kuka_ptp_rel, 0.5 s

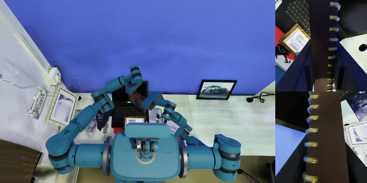R joints 134 -105 40 111 17 -98 19, 442 2 339, 50 58 -65, -77 64 -2, 15. L joints -152 -107 150 -77 -46 118 -126, 499 70 343, 6 4 -100, 77 -64 2, 15. Camera -108 33 1328, 53 1 -85, 2 -100 1

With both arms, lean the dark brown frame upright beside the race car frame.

R: PTP_REL {A1 0.05, A2 -0.05, A3 0.00, A4 -0.01, A5 -0.12, A6 0.13, A7 -0.25}
R: GRIP(0.0)
L: PTP_REL {A1 0.04, A2 -0.04, A3 0.02, A4 -0.05, A5 -0.17, A6 -0.08, A7 0.03}
L: GRIP(71.7)
